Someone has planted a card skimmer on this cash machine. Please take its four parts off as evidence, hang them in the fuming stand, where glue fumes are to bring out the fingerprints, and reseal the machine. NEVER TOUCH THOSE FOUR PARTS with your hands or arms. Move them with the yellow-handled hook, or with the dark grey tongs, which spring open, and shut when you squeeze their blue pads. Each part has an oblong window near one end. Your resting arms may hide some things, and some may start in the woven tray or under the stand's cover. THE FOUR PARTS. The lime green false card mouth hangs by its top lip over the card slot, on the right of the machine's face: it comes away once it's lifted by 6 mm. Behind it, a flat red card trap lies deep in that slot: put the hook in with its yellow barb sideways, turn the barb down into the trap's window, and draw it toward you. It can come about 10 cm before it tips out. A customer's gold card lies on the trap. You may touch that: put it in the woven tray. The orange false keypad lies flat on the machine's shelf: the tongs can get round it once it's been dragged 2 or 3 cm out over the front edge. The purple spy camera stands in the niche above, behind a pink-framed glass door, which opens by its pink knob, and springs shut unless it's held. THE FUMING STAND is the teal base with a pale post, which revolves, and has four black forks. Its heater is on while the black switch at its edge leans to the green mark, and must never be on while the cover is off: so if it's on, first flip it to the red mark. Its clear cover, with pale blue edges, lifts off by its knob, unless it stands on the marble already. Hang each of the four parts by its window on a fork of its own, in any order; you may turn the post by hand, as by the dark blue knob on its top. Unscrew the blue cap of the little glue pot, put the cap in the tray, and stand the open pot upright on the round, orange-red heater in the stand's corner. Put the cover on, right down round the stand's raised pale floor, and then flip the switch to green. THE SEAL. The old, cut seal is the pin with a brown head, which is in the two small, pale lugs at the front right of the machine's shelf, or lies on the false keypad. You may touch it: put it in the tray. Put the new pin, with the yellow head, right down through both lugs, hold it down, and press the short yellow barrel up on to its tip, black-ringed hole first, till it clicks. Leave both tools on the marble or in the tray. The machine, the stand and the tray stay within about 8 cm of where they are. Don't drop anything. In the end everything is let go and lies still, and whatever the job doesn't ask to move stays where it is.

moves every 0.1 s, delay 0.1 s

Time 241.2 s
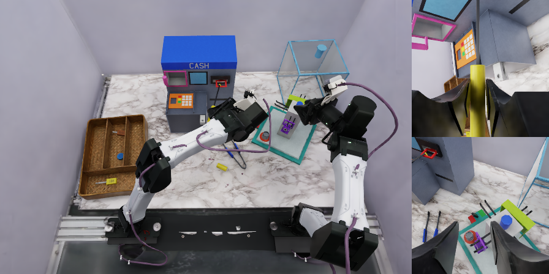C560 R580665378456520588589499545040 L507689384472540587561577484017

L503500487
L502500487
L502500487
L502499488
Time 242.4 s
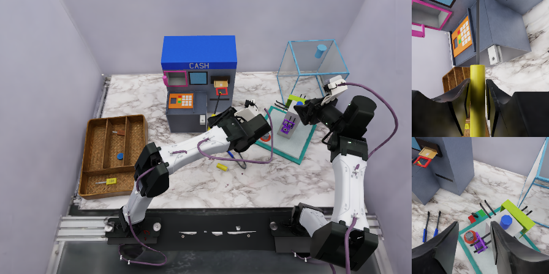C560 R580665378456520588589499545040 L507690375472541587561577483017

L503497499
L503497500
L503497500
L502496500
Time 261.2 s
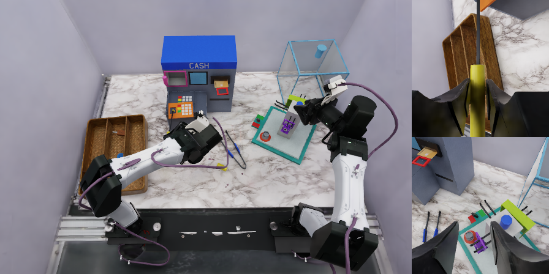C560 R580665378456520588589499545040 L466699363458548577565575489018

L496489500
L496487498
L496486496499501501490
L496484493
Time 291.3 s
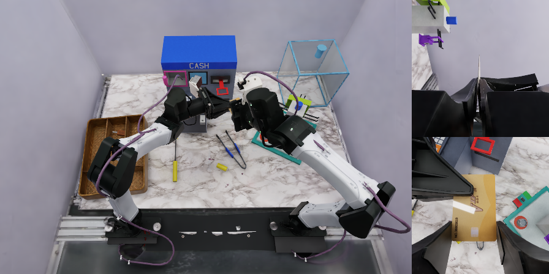C560 R529669371469552579592496539054 L524668379593497537498400499000

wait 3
R499501500500500500522
R499501500500500500522
R499501500500500500518
hold
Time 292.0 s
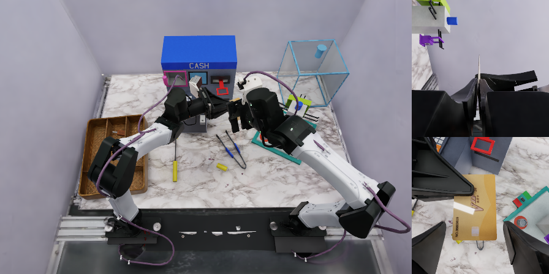C560 R529669371469552579592496539075 L524668379593498538498400500000

hold
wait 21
R502498495 L494500498499498501500
R504495491 L489500497498497502500
R506493487 L484501495497496503500
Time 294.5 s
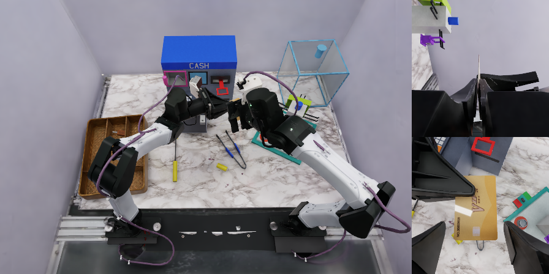C560 R529668371469552580592496539075 L524669379593499538498400501001

R509491483 L480502493496495503500
R512489481 L478506492495494504500
R513489481 L477511494494493505500
R513492481498501500500 L477514495493493506500
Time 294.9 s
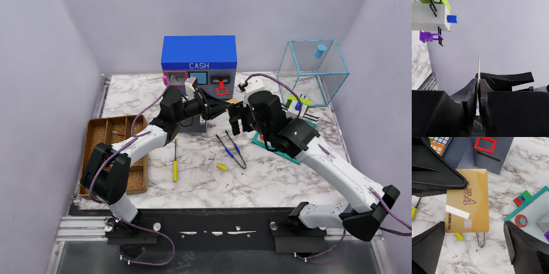C560 R529666367467551580592497540075 L520666377592500540499400503001

R516494482 L475516496492493506500
R522497481499502500500 L471518497491491507500
R526500479500502499500 L466520498490490507500
R531505478501503499500 L463523499489489508500
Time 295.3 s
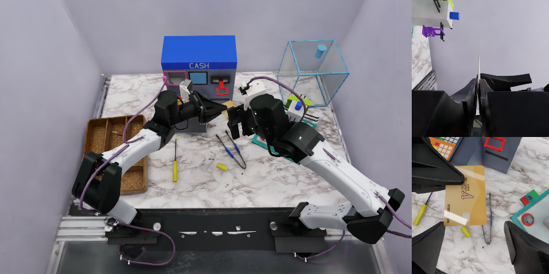C560 R528664362463549579591501542076 L516665373590504543501400507001

R532509478501503498500 L462525499489489509500
R522526486501501499495 L464524493488490509500
R515542493501500499495 L463523488487490510500
R510553498502499500500 L460524486486489510500
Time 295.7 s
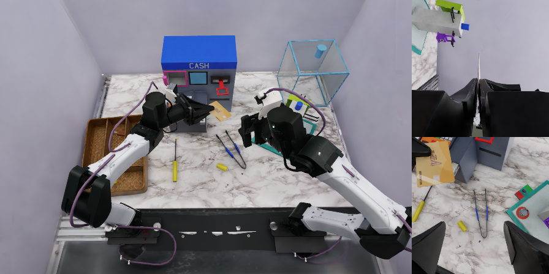C560 R537666355463546581591502540073 L506667374584513552506401516001

R504537501503498501500 L468523490489491509500
R500525505505498504500 L466529489487491509500
R497518507506497505500 L464534487485490510500
R497523506506497505500 L461536487484489510500
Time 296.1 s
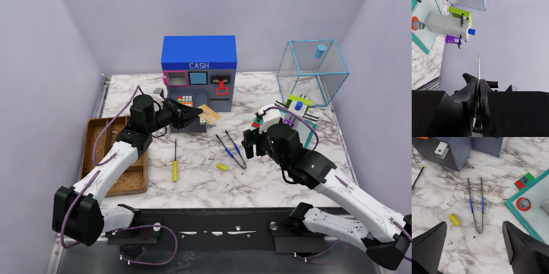C560 R540680354464546582592501540071 L496667371578522559509403524001

R498532505505496504500 L458534484484489511500
R496534506506496504500 L458534482484489511500
R496532507506496504500 L459538482483490511500
R495531508506496504500 L459542481482489511500
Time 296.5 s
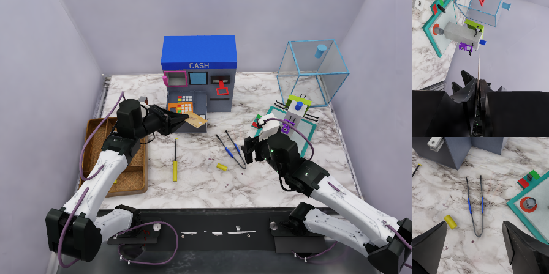C560 R540692355463543583591501540071 L483670368568533565512407535001

R494528508507495505500 L459544479481489511500
R493527508507495505500 L459545478481489510500
R493525509507495505500 L459546477481490510500
R491522510506496504500 L460547476482490510500
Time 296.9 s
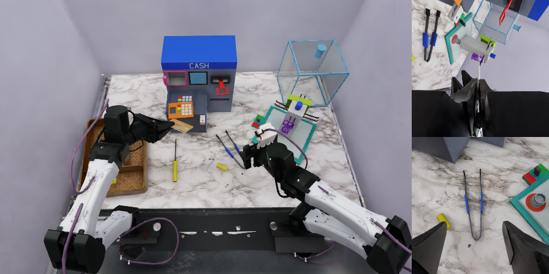C560 R541704356461539583591502542071 L471675364556546569514413547001

R491520511506496504500 L461548476481491510500
R488527515505496502500 L463548475482491510500
R486532518504495502500 L464546475482491509500
R483532522505495502500 L465546474482492509500
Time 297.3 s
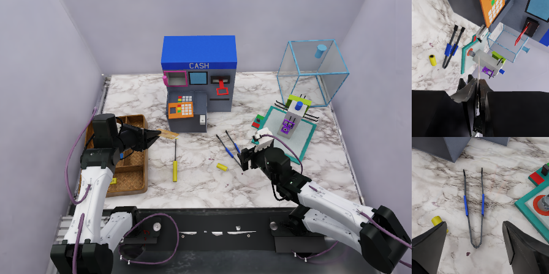C560 R539713359459536584590503543071 L459683360544558569514420559001

R484521519505495503500 L474539478485494507500
R480510522506496503500 L473540477485494507500
R476499528507496503500 L472541476484494507500
R472502534506496501500 L466543474483492507500
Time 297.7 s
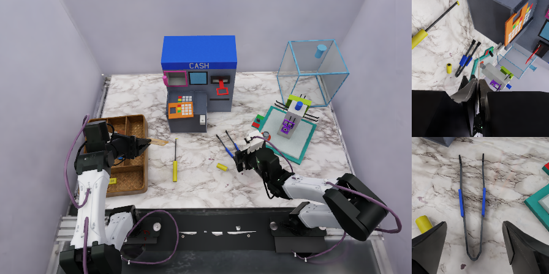C560 R536727363459541582589501545071 L449690356533567566513427567001

R477498528505497501500 L474535478486494505500
R483489520506497503500 L476536477486495505500
R491484511506497504500 L475536475485495505500
R493485508505497503500 L469539473484493506500
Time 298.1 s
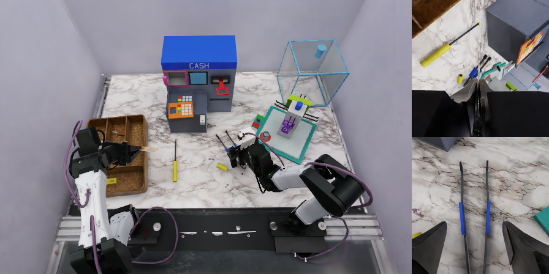C560 R531730369458540581589500546071 L440697352522575563510434575001

R494488507503497502500 L465541472483491506500
R495490506503498501500 L467543471482492506500
R496491506502498501500 L468543471481492505500
R497494503 L470546472482493505500
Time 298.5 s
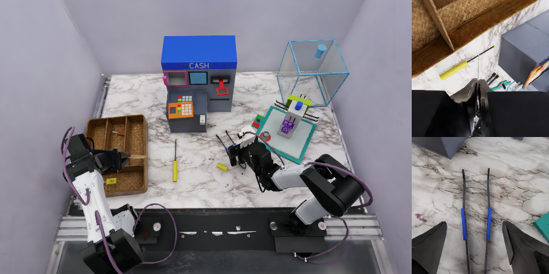C560 R530728370457538582588500547071 L428704347508582557505442582001

R499497502 L471548473483493504500
L482540478486496502500
L489533485490499502500
L494528490494501501500
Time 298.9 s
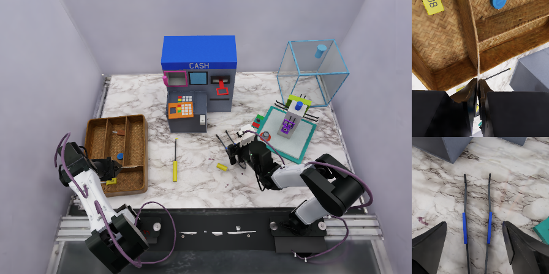C560 R529727371455537582588500548071 L419713342500588547499453588001

L498528492495501500500
L500528493495501499500
L501527495496501499500
L501526495496501498500
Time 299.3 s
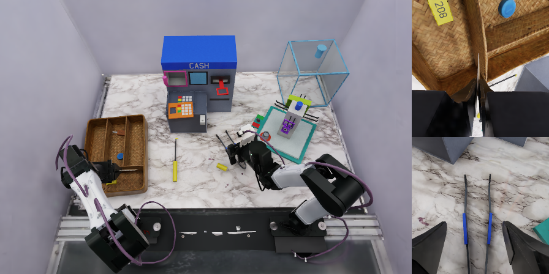C560 R529727371455536582588500548071 L418718341498589545500455589001

L502526495496501498500
R501502499 L502526495496501498500
L503525495497501498500
L503525495497501498500
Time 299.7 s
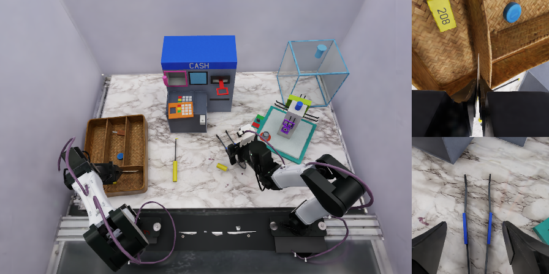C560 R529727371455537582588500548071 L417722341498589545500455589001

L503525494497501498500
L503525494496501498500
L503525494496501498500
L503525494496501498500
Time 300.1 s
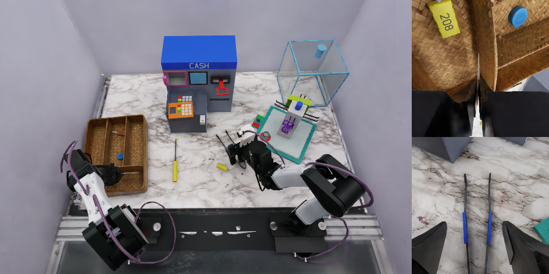C560 R529727371455537582588500548071 L417726341498589545500455589001

L504521494497501498500
L504520494497501498500
L504519494497501498500
L505519493496501498500
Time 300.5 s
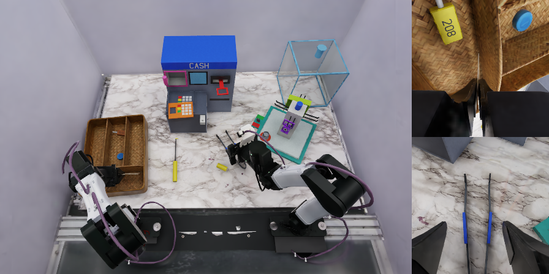C560 R529727371455537582588500548071 L417729342497589545501455589001

L505521493496501497500
L505522492496501497500
L505521492496500497500
L506518492496501497500
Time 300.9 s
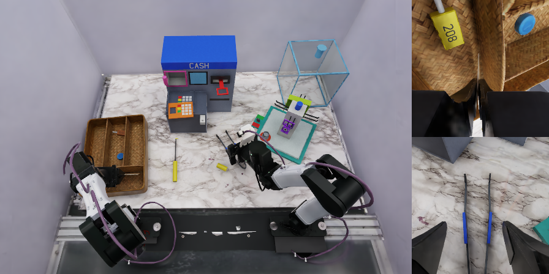C560 R529727371455537582588500548071 L416732342497589545501455589001

L506514493497501498500
L506513493496501497500
L506513492496501497500
L506514491496500497500
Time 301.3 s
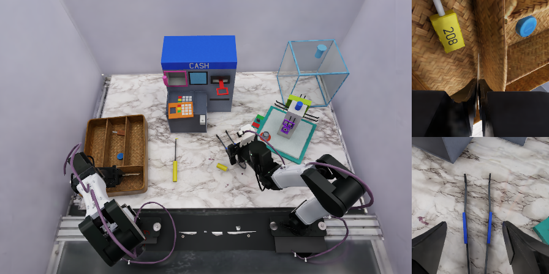C560 R529727371455537582588500548071 L416732342497589546501454589001

L506512492496500497500
L504507494498501498500
L503505496
L502505496
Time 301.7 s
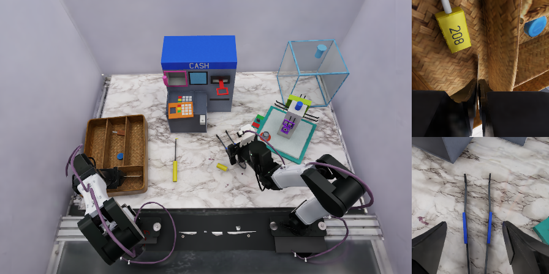C560 R529727371455537582588500548071 L417734341499590544500456590001

L503504496
L503504496
L503503495498500500514
L503503495498500500514
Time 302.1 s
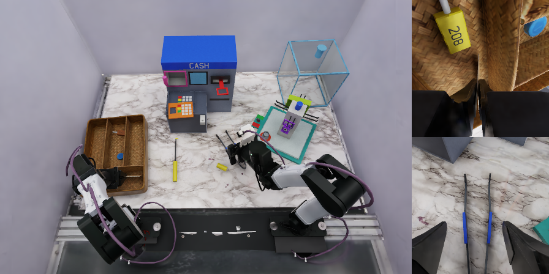C560 R529727371455537582588500548071 L417735341499589545500455589001

L502502496498500500513
L499496502
L497493505
L497493505
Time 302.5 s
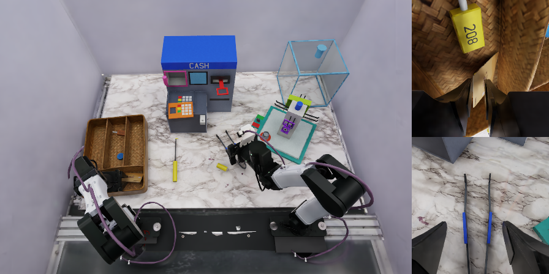C560 R529727371455537582588500548071 L418737338500591541500459591014

L497493505
L496493506
L496493506
L497494505
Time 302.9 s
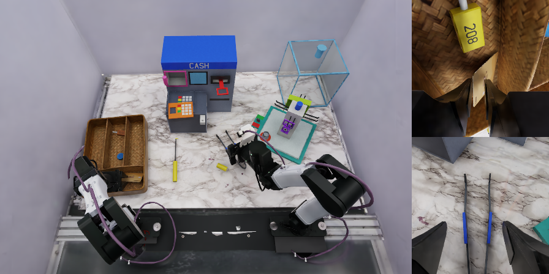C560 R529727371455537582588500548071 L418737339500591541500459591014

L498497503
hold
hold
hold
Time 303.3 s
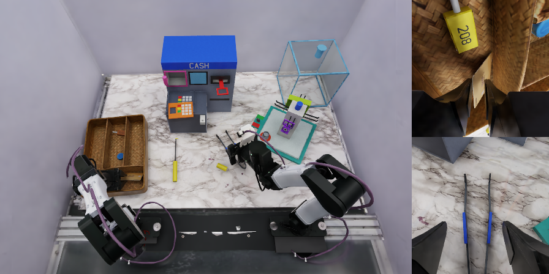C560 R529727371455537582588500548071 L418736339499591542501458591014

R500504500 L500498500
R500508500 L500495498
R500512500 L500493497
R500516500 L501491496
R501520499 L502491495
R502521498 L503491494
